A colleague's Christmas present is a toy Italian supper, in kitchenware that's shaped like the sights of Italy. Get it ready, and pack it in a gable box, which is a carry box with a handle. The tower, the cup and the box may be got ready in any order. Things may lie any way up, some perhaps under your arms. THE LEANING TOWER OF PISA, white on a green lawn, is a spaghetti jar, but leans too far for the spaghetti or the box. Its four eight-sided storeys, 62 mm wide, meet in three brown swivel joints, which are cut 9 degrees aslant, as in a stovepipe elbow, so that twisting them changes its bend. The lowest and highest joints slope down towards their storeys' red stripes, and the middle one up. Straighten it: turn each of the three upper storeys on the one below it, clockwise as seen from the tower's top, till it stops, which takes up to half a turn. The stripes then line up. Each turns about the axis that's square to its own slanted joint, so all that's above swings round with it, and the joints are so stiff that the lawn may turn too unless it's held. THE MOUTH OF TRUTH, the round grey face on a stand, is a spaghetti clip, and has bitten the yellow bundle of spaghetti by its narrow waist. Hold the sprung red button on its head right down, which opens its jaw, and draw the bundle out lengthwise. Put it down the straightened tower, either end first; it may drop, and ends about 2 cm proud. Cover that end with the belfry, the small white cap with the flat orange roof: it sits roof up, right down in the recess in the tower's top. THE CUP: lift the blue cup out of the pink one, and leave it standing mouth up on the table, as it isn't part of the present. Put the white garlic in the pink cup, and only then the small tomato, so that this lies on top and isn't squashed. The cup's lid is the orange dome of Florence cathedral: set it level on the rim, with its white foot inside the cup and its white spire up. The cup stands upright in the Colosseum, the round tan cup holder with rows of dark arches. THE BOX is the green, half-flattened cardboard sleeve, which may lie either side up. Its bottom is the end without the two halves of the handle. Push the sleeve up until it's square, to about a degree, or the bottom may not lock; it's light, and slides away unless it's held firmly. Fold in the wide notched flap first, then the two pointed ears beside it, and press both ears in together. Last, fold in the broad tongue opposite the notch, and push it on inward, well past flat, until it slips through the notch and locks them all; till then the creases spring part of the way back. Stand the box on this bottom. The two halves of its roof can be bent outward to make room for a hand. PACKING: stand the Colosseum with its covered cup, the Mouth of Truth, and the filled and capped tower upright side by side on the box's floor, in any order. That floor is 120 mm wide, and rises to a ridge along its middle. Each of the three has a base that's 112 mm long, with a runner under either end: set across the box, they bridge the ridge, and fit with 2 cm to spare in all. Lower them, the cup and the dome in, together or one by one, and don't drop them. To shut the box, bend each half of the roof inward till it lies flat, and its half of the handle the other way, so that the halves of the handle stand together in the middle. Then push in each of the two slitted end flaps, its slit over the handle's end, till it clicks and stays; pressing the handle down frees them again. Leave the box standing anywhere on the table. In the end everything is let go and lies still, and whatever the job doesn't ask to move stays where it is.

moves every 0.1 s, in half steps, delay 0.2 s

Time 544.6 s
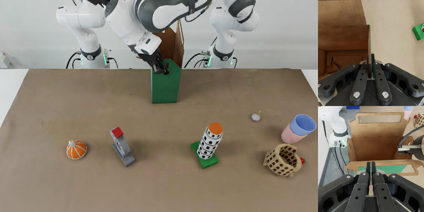C555 R473624446581559500500500400005e405607563 L513667409553585504505502400004e576605466

R500502508
R502502508
R502502508
R500502506
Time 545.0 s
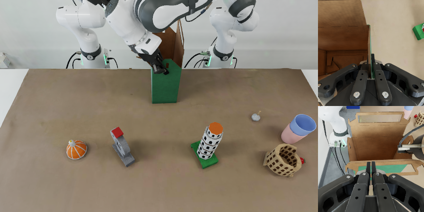C555 R473624446581559500501500400005e405607563 L513667409553585504505502400004e577605466

R500502504
hold
hold
hold
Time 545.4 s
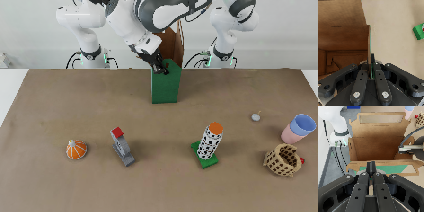C555 R473624447581559501501500400005e405607563 L513667409553585504505502400004e577605466

hold
hold
hold
hold
hold
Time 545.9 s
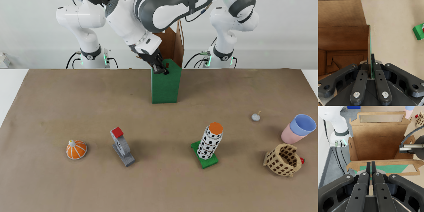C555 R473624447581559501501500400005e404608564 L514667409553584504505502400004e577605466

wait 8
R510504500 L498502500
R520510503 L498506500
R546526508500504500496 L498508500
R572538513500506498514 L498512500
R593550518500508498500 L498512500e492496510
R603556520502508496500 L498512500e489496514
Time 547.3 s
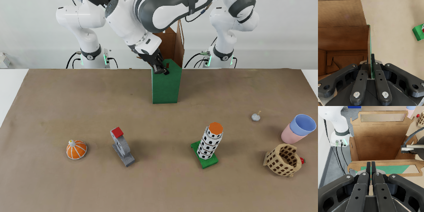C555 R477627448581559501501500400002e404608564 L514667409554584504505502400004e576605466

R605558522502510496491 L498512500
R603556520502510496486 L498512502
R603556520500510496487 L498512504
R603554520500510496500 L498512504
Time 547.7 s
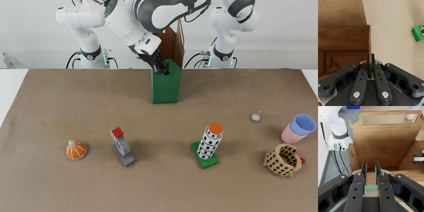C555 R492636452581559500499501400005e405611567 L514667408554584503505501400004e576605466

R599552520502508496500e506502500 L498512504
R595550520502508496500e508496496 L498512504e491490520
R577538515502506496496 L498512504e491488522
R564528511504504496514 L498512504
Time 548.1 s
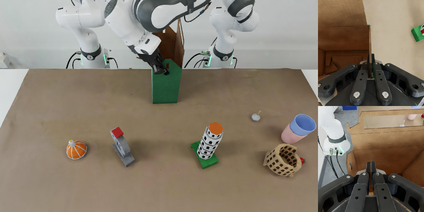C555 R506644455581558496495500400005e406613568 L514667408555584503505500400004e575605467

R544516504506502494500 L498512504
R530506499506500494500 L498512504
R524502497506500494491 L498512504504502504496
R522502497506500496486 L498512504504502504496
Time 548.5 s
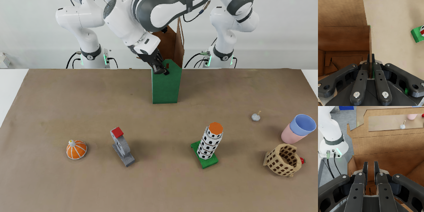C555 R511648457581558494493499400018e406614569 L514667408556583503505500400004e574605468

R522502497506498496487 L498512504504502504496
R522502499506498496500 L498512504504502506496
R520502497506498496500 L498512504504502506496
R516498497 L498512504504502506495
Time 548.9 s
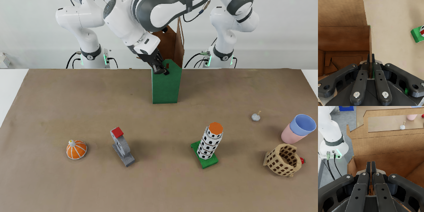C555 R512648457582558494493501400005e407613568 L514667408556583503505500400004e574605468

R514494499 L498512504504502506496
R510492498 L498512504504502506496
R504494500 L498512504504502506496
L498512504504502506496
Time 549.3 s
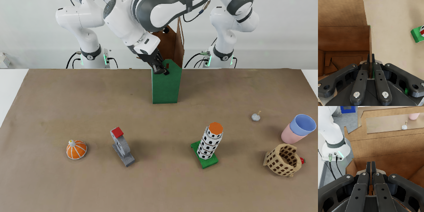C555 R514648456582557496493504400005e407611567 L514667408556583503505500400004e574605468

L498512504504502506496
R496502500 L498512504504502506496
R496502500 L498512504504502506496
R496502500 L498512504504502506496
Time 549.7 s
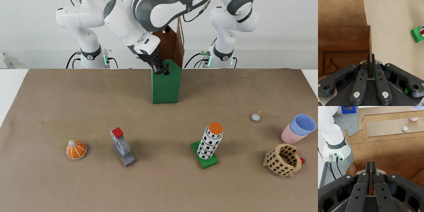C555 R514648456582557496494503400005e407610566 L514667408556583503505500400004e574605468

R496502500 L498512504504502506496
R496502500 L498512504504502506496
R496502500 L498512504504502506496
R496502500 L498512504504502506496
R496502500 L498512504504502506496
L498512504504502506496
R496502500 L498512504504502506496
R496502500 L498512504504502506496
L498512504504502506496
L498512504504502506496
L498512504504502506496
L498512504504502506496
L498512504504502506496
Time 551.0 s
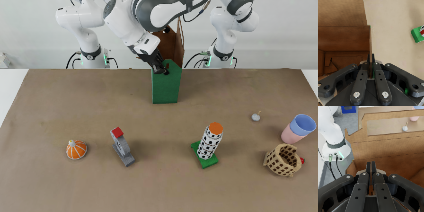C555 R514648456582557496494503400004e407611566 L514667408556583503505500400004e574605468

R504502498 L498512504504502506496
R510506498 L498512504504502506496
R528508497 L498512504504502506496
R544506496 L498512504504502506496
R558502496 L498512504504502506496
R572494497 L498512504504502506496
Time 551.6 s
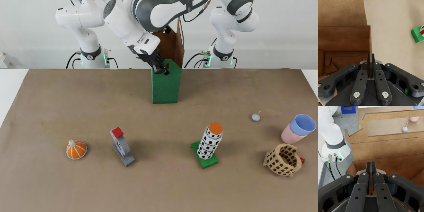C555 R516649457583556495493502400004e408611567 L514667408556583503505500400004e574605468

R580496497 L498512504504502506496
R584502497 L498512504504502506496
R580514497508500500496 L498512504504502506496
R578522497508498498514 L498512504504502506496
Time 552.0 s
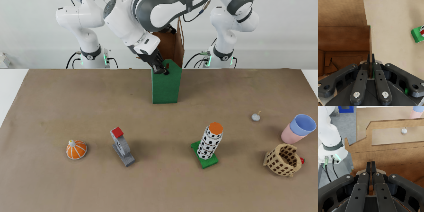C555 R524651457582557493492498400004e412612566 L514667408556583503505500400004e574605468

R566520499510498498500 L498512504504502506496
R554514498508496498500 L498512504504502506496
R542504502508496498491 L498512504504502506496
R534498503506494498486 L498512504504502506496
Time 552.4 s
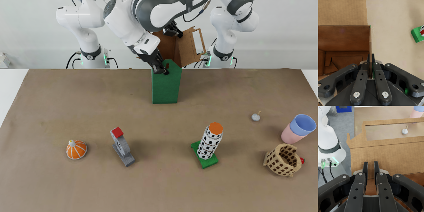C555 R530655457581557492491499400018e416610564 L514667408556583503505500400004e574605468

R528494503506494498487 L498512504504502506496
R526494501506496498500 L498512504
R524494501506496498500 L498512504
R524494501506496498500 L498512504
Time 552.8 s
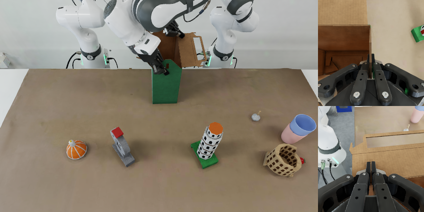C555 R532655457581558492491499400005e417610563 L514667408555583503506500400004e574605468

R522494499506496498496 L498512504
R516496497506496498514 L498512504
R508488496 L498512504
R500478496 L498512506
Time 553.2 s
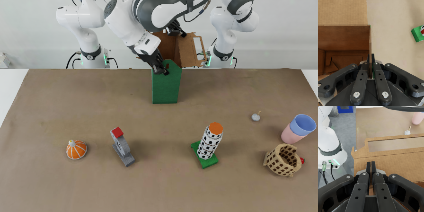C555 R535654458582557494492501400002e417608561 L514667408555584503506500400004e574605468

R482448499502500500491 L498512506
R466424505500500502486 L498512506
R423424519502500502487 L498512506
R384434535 L498512506
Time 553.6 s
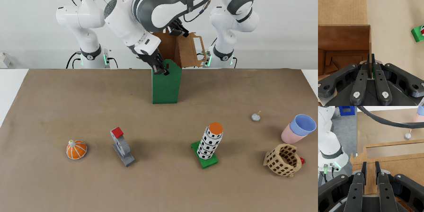C555 R535649455583556495493501400005e416605559 L514667408555584503506500400004e574605468

R354448550 L498512506
R334460559e390586594 L498512506
R329468565502506504496e392602600 L498512506
R333472567502506504514 L498512506
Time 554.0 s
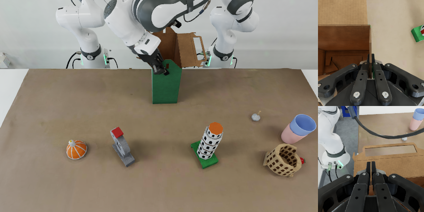C555 R521638455583556497495502400005e408606562 L514667408555584503506500400004e574605468

R363482563502506502500 L498512506
R392492556 L498512506
R430506545502506502491 L498512506
R454514538504504504486 L498512506
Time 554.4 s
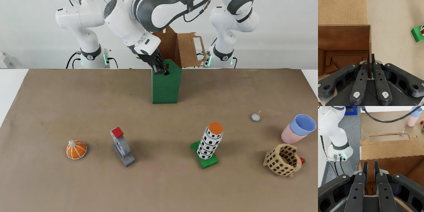C555 R502631459583555496495501400018e398613569 L514667408555584503506500400004e574605468

R469518535504504504487 L498512506
R473518531506502504500 L498512506
R473516531506502502500 L498512506
R473516531506502502500 L498512506
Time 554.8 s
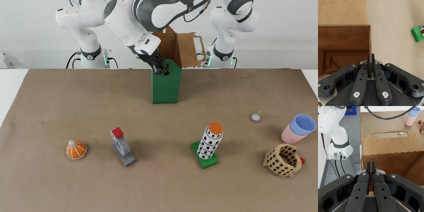C555 R500631460583556495494500400005e396617572 L514667408555584503506500400004e574605468

R477508527 L498512506
R483500523 L498512506
R489494520 L498512506
R496492512 L498512506
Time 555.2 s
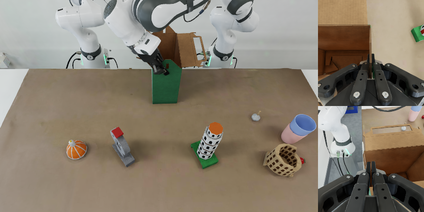C555 R497634463582557497494504400005e395619573 L514667408555584503506500400004e574605468

R498494504 L498512506
R500496498 L498512506
R502498494 L498512506
R504500494 L498512506
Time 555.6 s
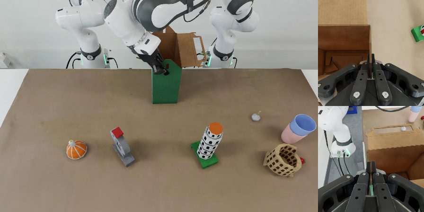C555 R496633465582556495493502400005e394622575 L514667408555584503506500400004e574605468

R504500494 L498512506
R504500494 L498512506
R504500494 L498512506
R504500494 L500512506
R504500494 L498512506
R504500494 L498512506
R504500494 L498512506
R504498494 L498512506
R504496496 L498512506
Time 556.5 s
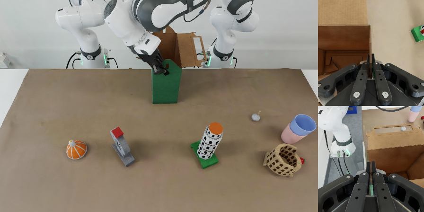C555 R496634465582557496493503400005e394622575 L514667408555584503506500400004e574605468

R504494498 L498512506
R502494498 L498512506
R502496500 L498512506
L500512506
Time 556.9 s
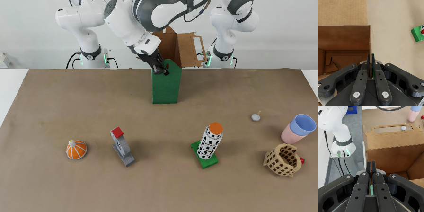C555 R496634464582557496493503400004e394622575 L514667408555584503506500400004e574605468

L498512506
L498512506
L498512506
R491502484498498504540 L498512506
R479504467498498508540 L498512506
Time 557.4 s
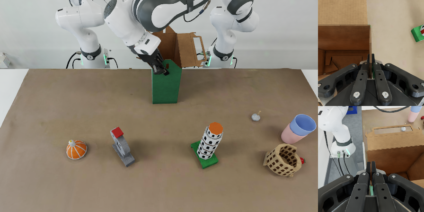C555 R496633464582556496493502400004e394621574 L514667408555584503506500400004e574605468

R453504424495494516540 L498512506
R430500389495490520532 L498512506
R416496359495486524520 L498512506
R410496342497484526509 L498512506
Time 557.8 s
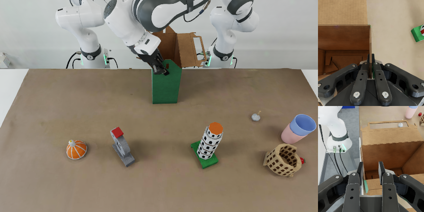C555 R490635457578563493494497400042e398616570 L514667408555584503506500400004e574605468

R413500334497482528500 L498512506
R415504334497480530500 L498512506e495488520
R416512339497480530500 L498512506e493488522
R418520345497480530500 L498512506
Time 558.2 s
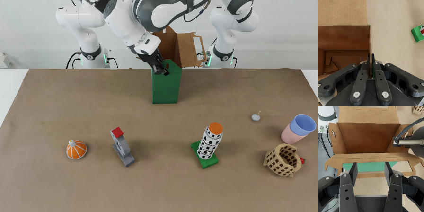C555 R475635432568573494501492400050e404600554 L514667408555584503506500400004e574605469

R420532349497478530500e497428332 L498512506
R420542353497478530500e493442334 L500512506
R424556355497478530500 L500512506
R426566353497478530500 L500512506
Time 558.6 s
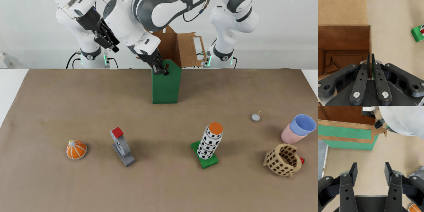C555 R460641409554584497511490401050e407588530 L514667408555583503505500400004e573604470

R430578353497478530500 L500512506
R432586355495478530500 L500512506
R438594359495478530500 L500512506e497488520
R441600362495478530500 L498512506e495488520
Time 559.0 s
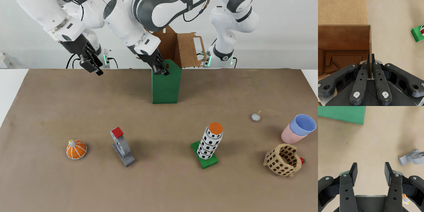C555 R445653388540592501523491403050e405584508 L514667408555584503505501400004e573604470

R445606366497478530500 L498512508
R447608368497478530500 L498512508
R449610368497478528500 L500512508
R449610366495478528500 L500512506
